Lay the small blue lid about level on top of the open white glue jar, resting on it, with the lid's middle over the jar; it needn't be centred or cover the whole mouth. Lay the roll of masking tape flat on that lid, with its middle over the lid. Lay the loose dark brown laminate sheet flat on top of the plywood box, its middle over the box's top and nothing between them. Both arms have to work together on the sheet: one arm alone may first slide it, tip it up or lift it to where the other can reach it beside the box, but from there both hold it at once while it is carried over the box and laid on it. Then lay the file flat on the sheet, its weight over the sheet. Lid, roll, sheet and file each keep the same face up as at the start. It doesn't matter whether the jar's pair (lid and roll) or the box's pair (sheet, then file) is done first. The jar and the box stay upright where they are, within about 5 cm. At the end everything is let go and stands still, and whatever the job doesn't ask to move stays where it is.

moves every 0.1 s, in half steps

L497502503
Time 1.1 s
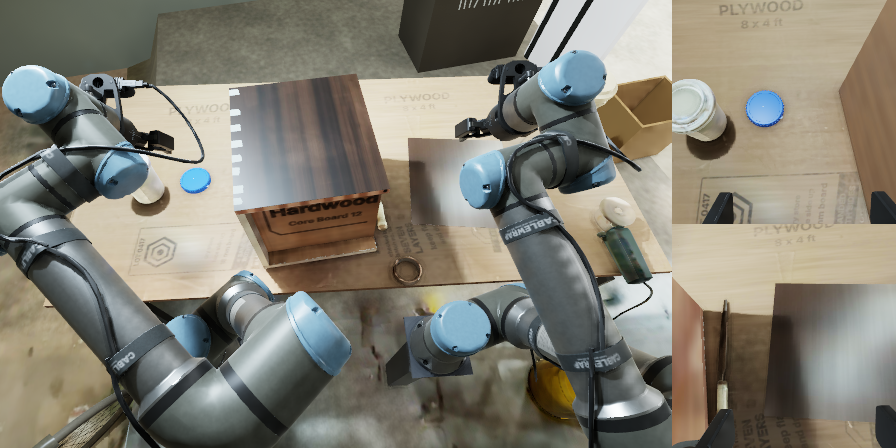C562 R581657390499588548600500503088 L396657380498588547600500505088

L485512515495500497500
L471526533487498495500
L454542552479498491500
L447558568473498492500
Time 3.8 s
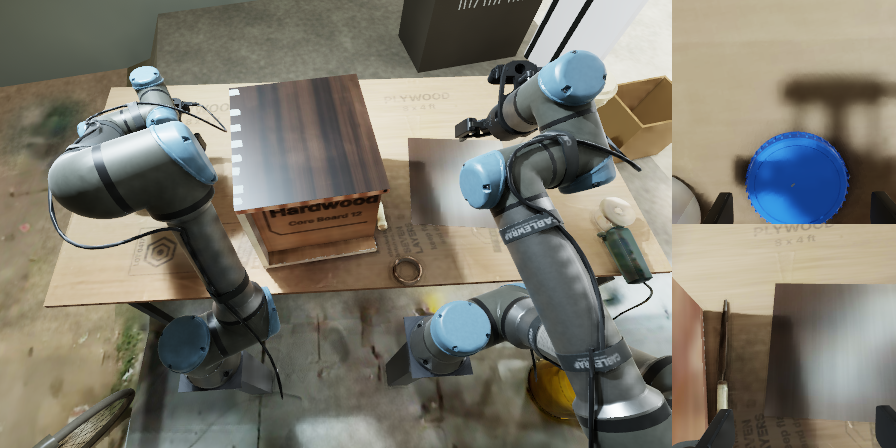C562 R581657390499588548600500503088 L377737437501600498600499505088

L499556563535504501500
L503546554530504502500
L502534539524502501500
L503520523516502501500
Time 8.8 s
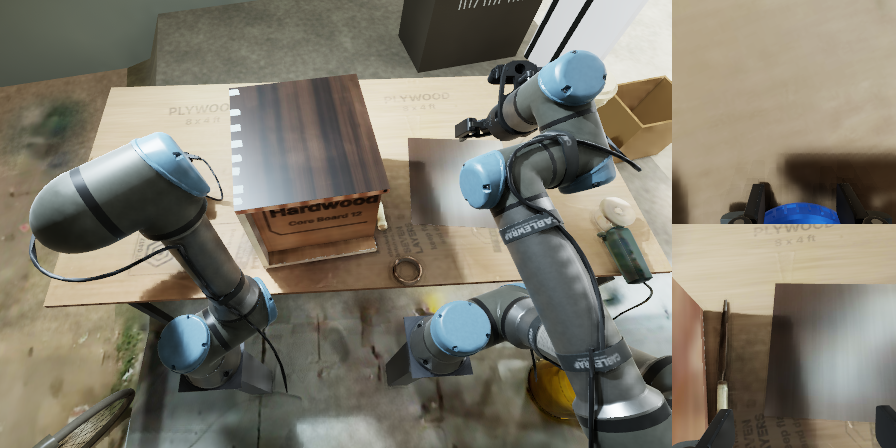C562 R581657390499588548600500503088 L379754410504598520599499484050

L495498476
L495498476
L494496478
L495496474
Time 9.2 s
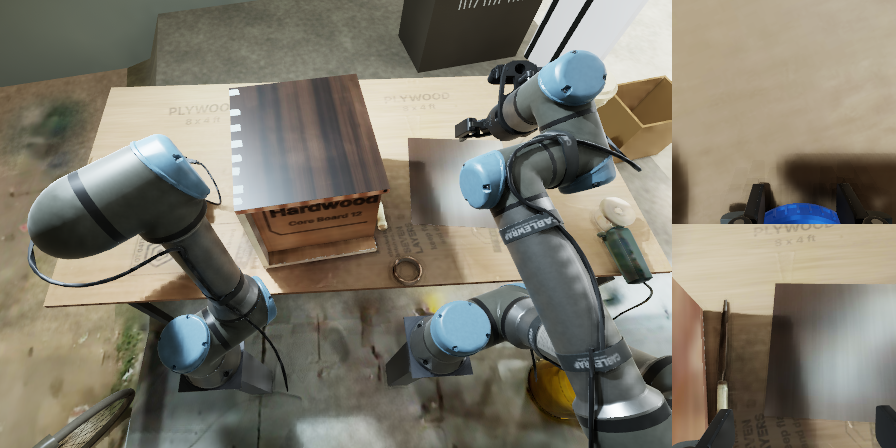C562 R581657390499588548600500503088 L378754405504598520599499484050

L495496476
L495498476
L495498474
L497498477
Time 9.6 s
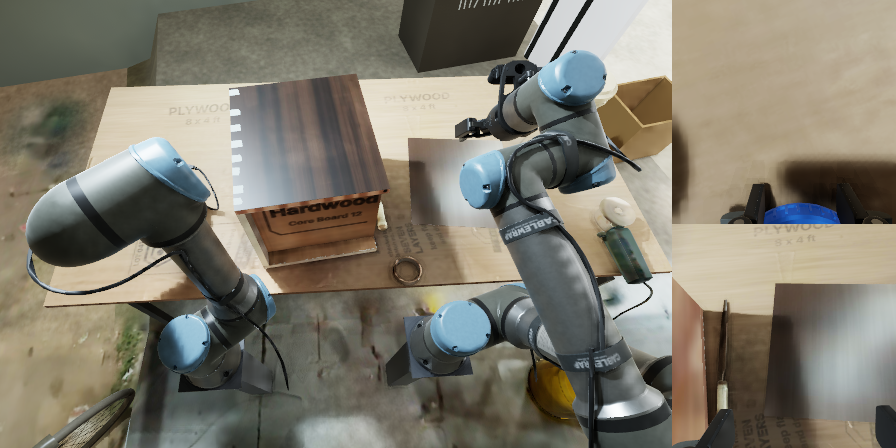C562 R581657390499588548600500503088 L377754401504598520599499484050

L497496477
L495498476
L495498476
L494498478
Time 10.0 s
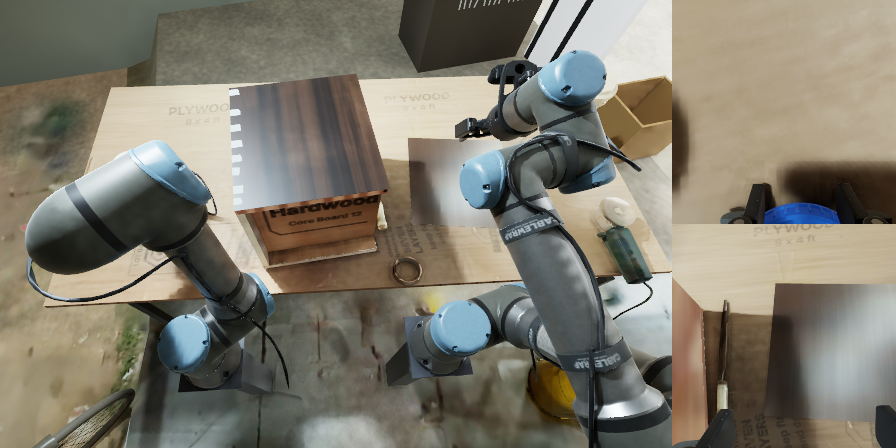C562 R581657390499588548600500503088 L377754396504598520599499484050

L496496479
L495496476
L496498479
L496498479
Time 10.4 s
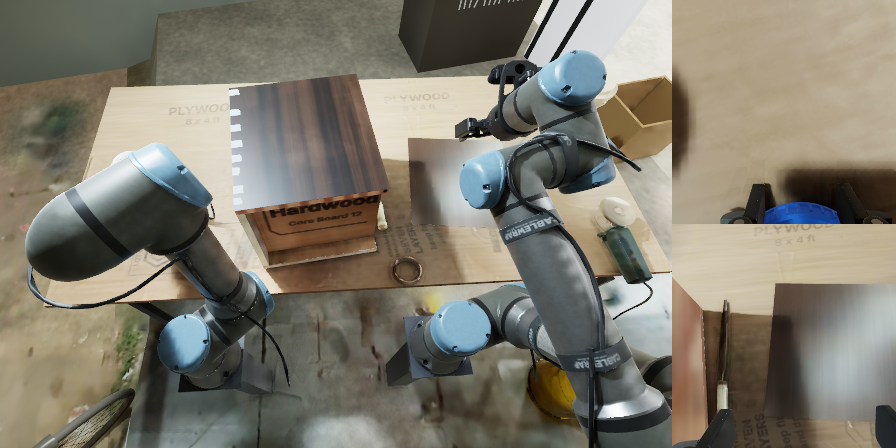C562 R581657390499588548600500503088 L376754392504598520599499484050

L496498481
L497498485
L497500485
L499498487
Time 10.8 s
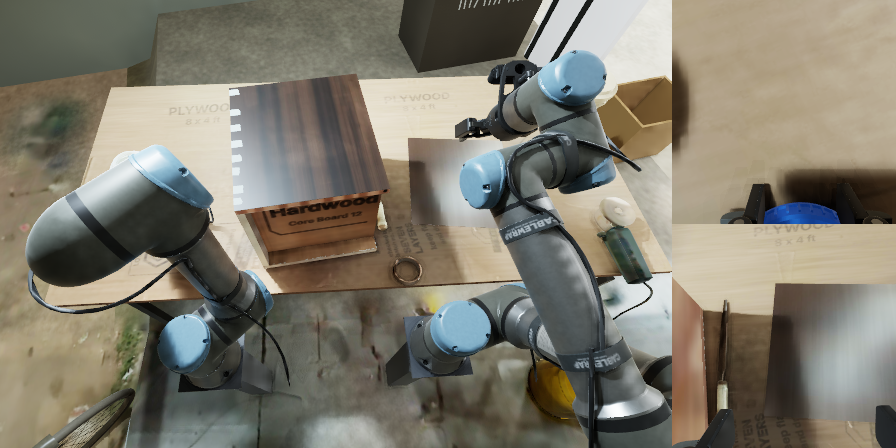C562 R581657390499588548600500503088 L375754389504598520599499484050

L497498487
L498498489
L498498489
L498496491
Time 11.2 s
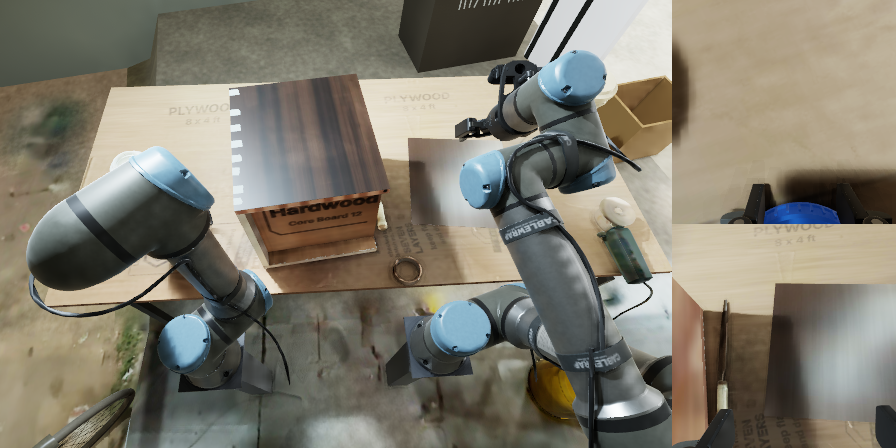C562 R581657390499588548600500503088 L375754387504598520599499484050

L498498491
L497498493
L499498494
L499498494
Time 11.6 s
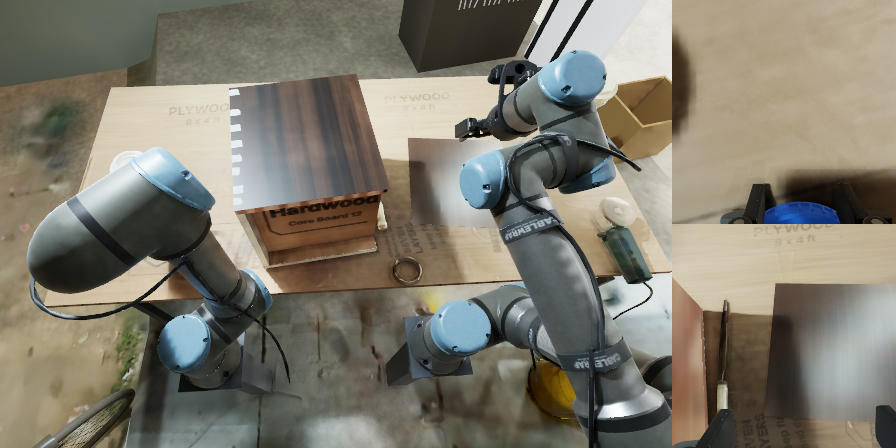C562 R581657390499588548600500503088 L375754386504598520599499484050

L499500494
L499498496
L499498496
L499498494
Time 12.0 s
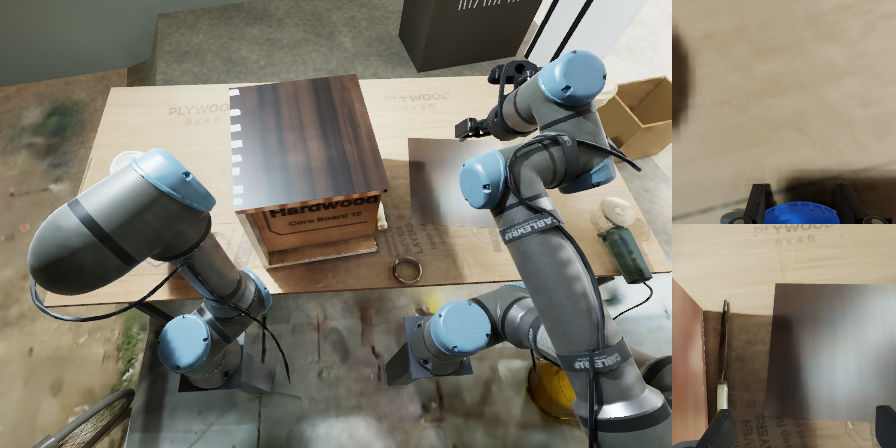C562 R581657390499588548600500503088 L375754385504598520599499484050

L499498494
L497498495
L499498496
L499498494
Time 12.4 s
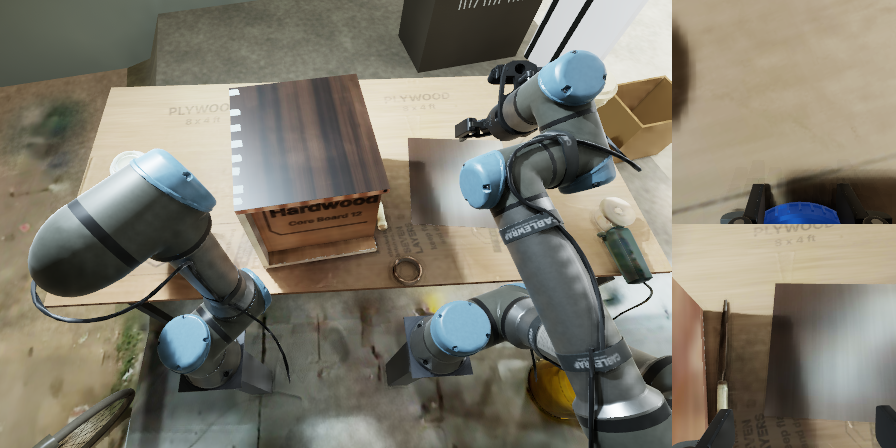C562 R581657390499588548600500503088 L374754384504598520599499484050

L499498496
L499498496
hold
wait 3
L499500487
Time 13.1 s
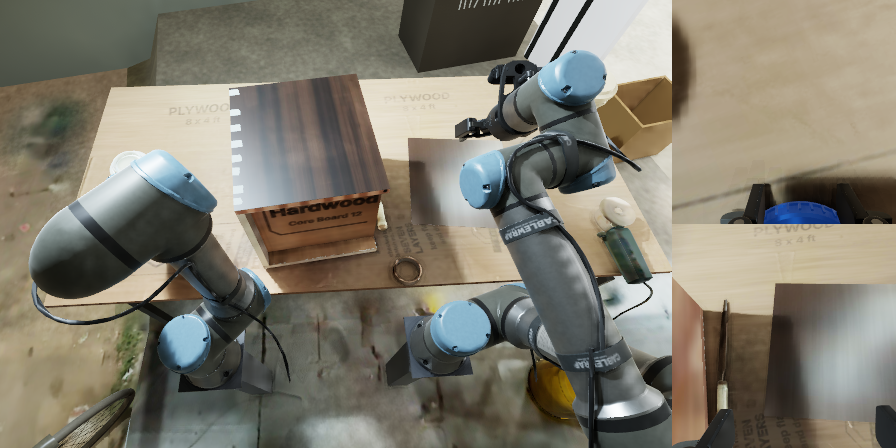C562 R581657390499588548600500503088 L374754383504598520599499484050

L495500474
L495500474
L495498476
L497500475
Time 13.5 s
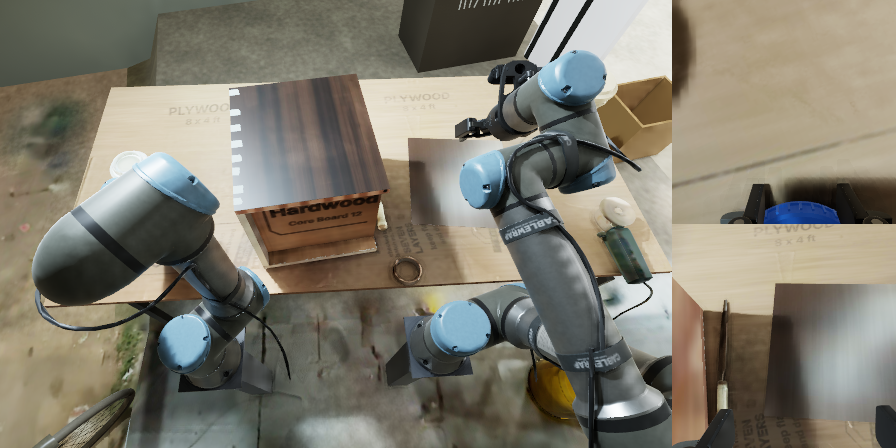C562 R581657390499588548600500503088 L374754379504598520599499484050

L497500477
L497500477
L495500474
L495500476
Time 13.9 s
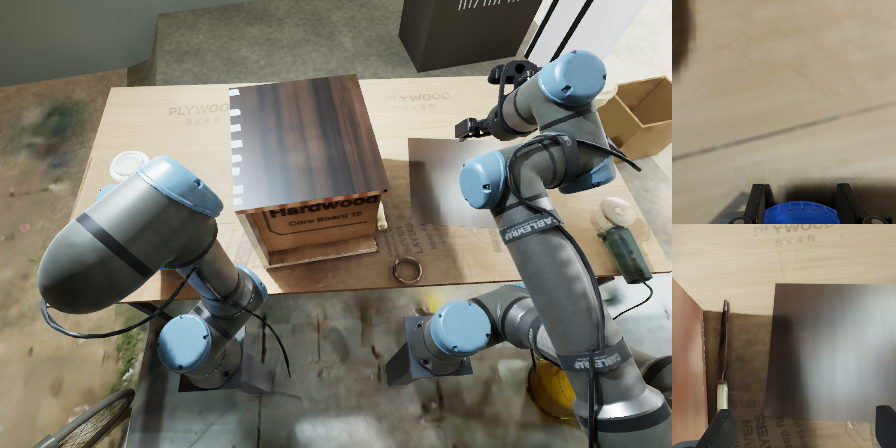C562 R581657390499588548600500503088 L373754374504598520599499484050

L495500476
L495500474
L497500475
L497500477
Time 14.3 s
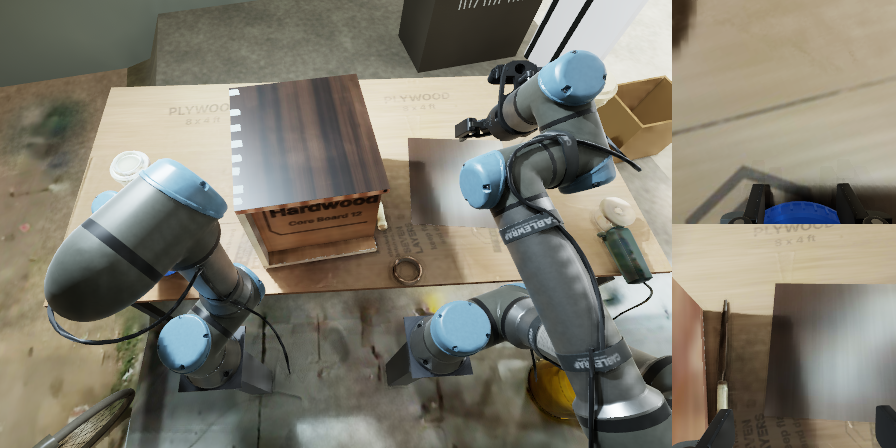C562 R581657390499588548600500503088 L372754370504598520599499484050

L495500474
L495500476
L495500476
L497500475
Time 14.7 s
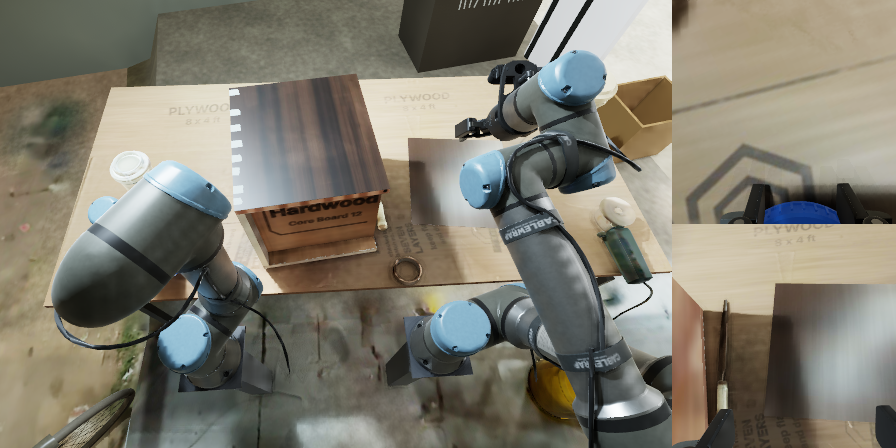C562 R581657390499588548600500503088 L371754366504598520599499484050

L497498477
L497498475
L495500474
L495500474
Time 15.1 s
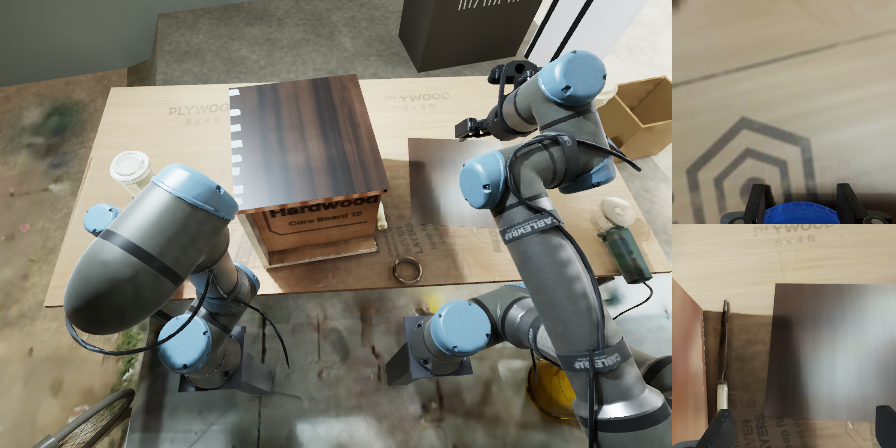C562 R581657390499588548600500503088 L371754361504598520599499484050

L495500476
L495500474
L497500477
L497500477
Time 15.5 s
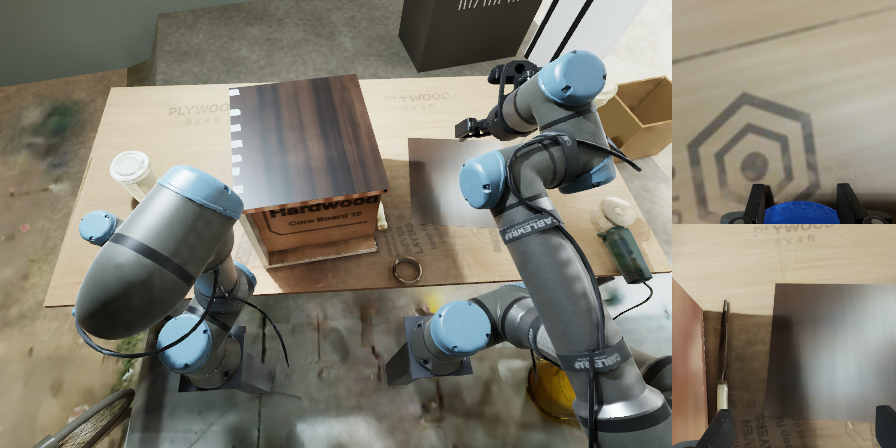C562 R581657390499588548600500503088 L370754357504598520599499484050

L495500474
L495500476
L497500477
L498500473
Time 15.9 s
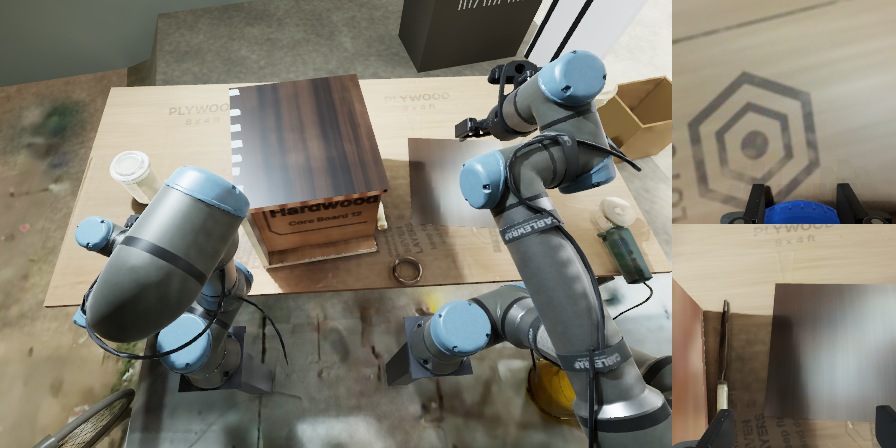C562 R581657390499588548600500503088 L369754352504598520599499484050

L497500475
L495500476
L495500474
L495500476
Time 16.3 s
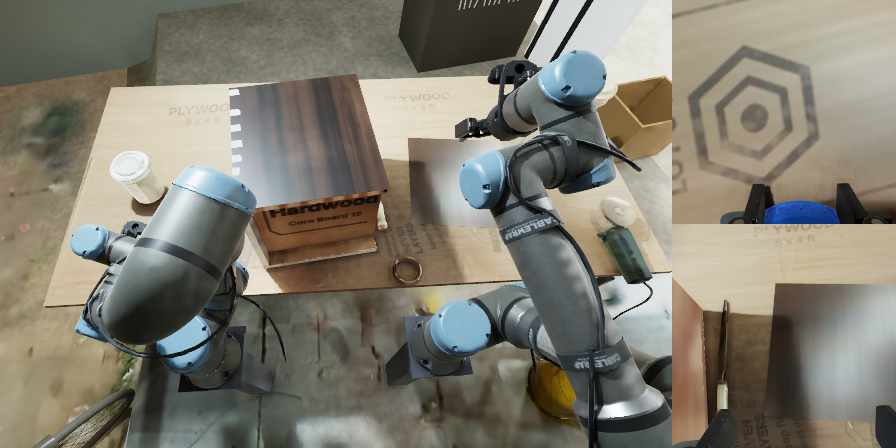C562 R581657390499588548600500503088 L368754348504598520599499484050

L497500475
L495500474
L497500477
L498500489
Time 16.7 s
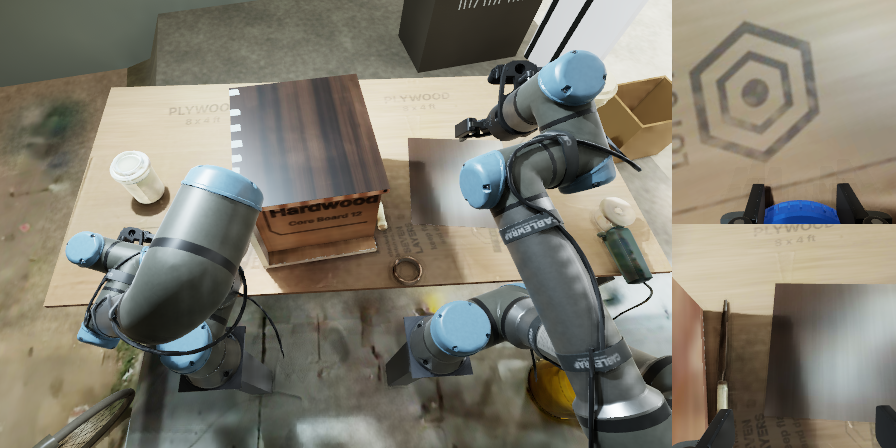C562 R581657390499588548600500503088 L368754344504598520599499484050

hold
L501498506
L501496513
L502454511504492489500
L502412502511486478500
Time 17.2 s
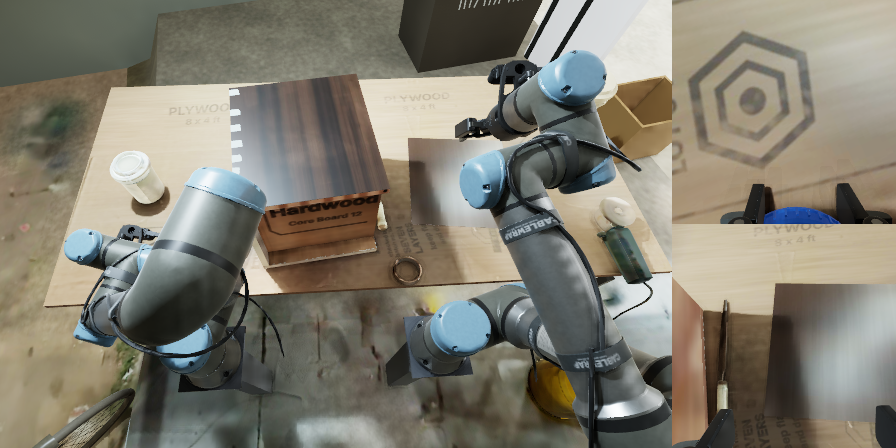C562 R581657390499588548600500503088 L368750345508597522599495486050

L492402478515480468500
L487428456515480466500
L482448443516478465500
L482448443516478465500
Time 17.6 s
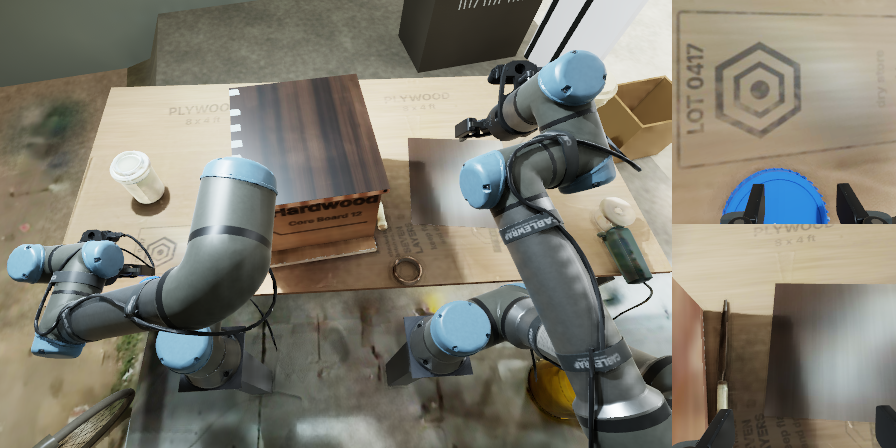C562 R581657390499588548600500503088 L366736338524591533597475497050

L483448443518478465500
L483448443516478465500
L483448443516478465500
L483448443516478465500
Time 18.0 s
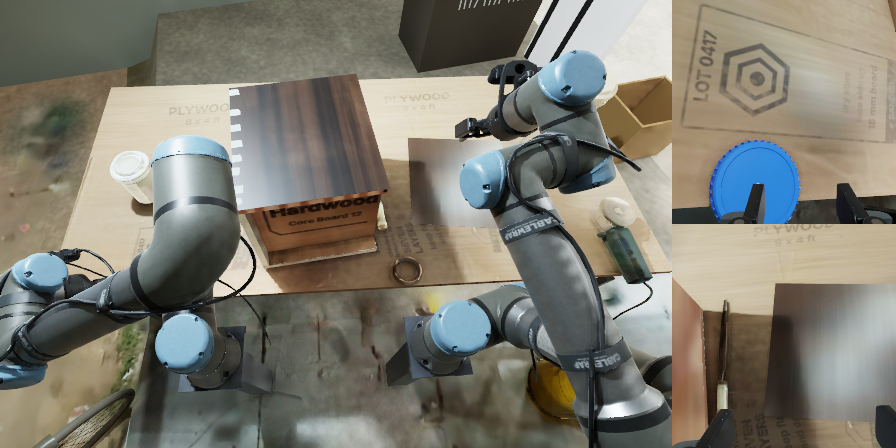C562 R581657390499588548600500503088 L364727328538580547588454507050

L484448441516478465500
L483448443516478465500
L482448443516478465500
L483448443516478465500
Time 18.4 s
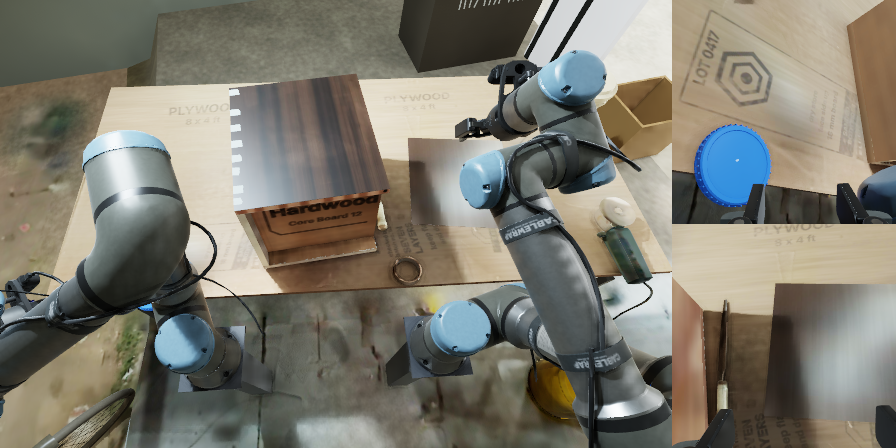C562 R581657390499588548600500503088 L361717317547564560574434513050

L484446441516478465500
L484446441516480465500
L488466463511486478500
L493486484504494489500
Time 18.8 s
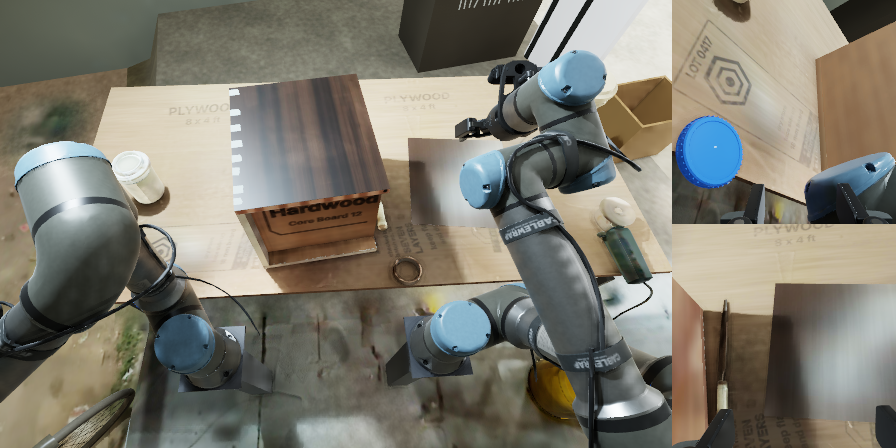C562 R581657390499588548600500503088 L358709309551550570559421514050

hold
hold
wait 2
L498508498500498498500
L491530494504494491500
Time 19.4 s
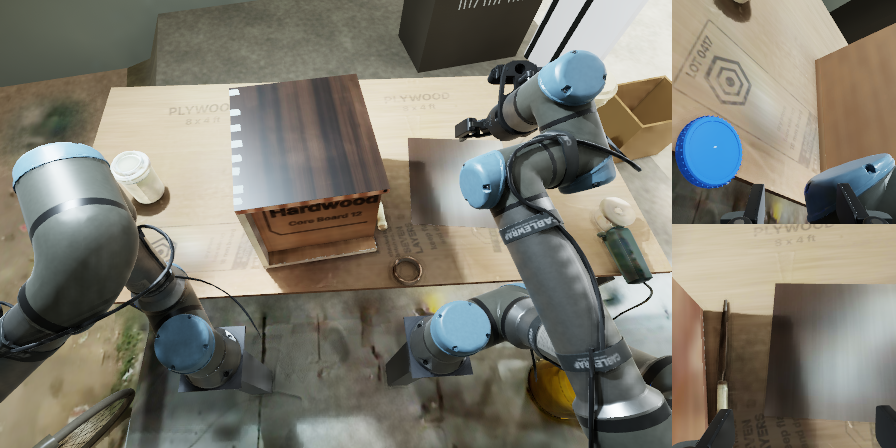C562 R581657390499588548600500503088 L358710309551549571558420514050

L482560488509486479500
L479588485513480470500
L482608488517474461500
L491620494519472457500
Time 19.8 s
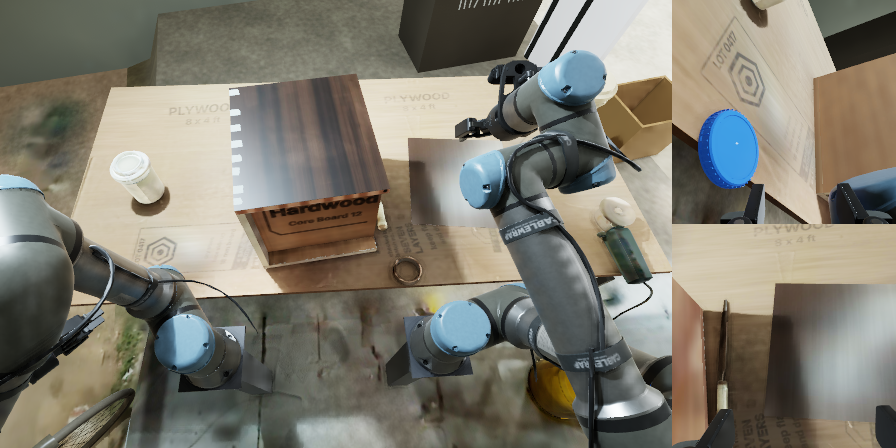C562 R581657390499588548600500503088 L354726306549533580540409513050

L501624504522470454500
L512618513522472454500
L518604522522474456500
L521586527519478461500
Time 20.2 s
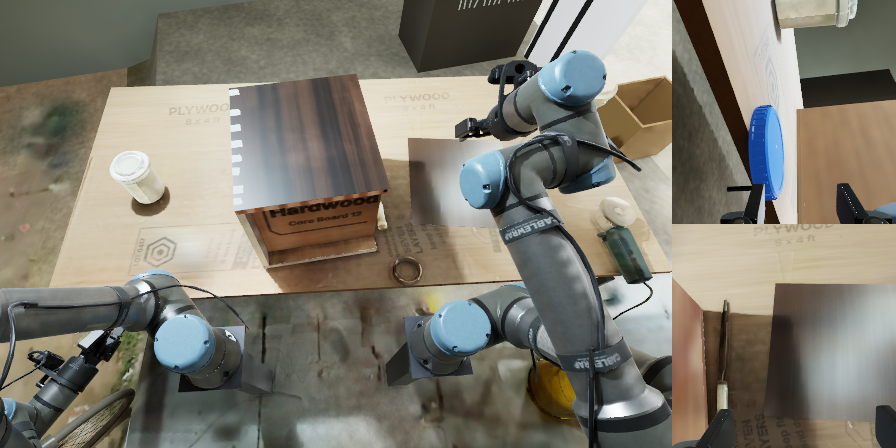C562 R581657390499588548600500503088 L356746309540509591511401505050

L519564527515484470500
L515538517508490481500
L507516508504496493500
L502504502
